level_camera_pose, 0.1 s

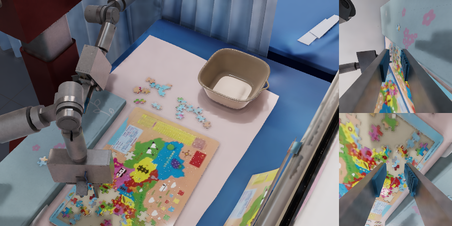R -209 982 538, 0 100 0, -100 0 3, 31. L -254 927 779, -28 42 -86, 13 91 40, 20. Camera 1051, 0 77 63, 100 0 0
R448746385500600500400500503031 L437732445472542414513591540020

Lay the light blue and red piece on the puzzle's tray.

done
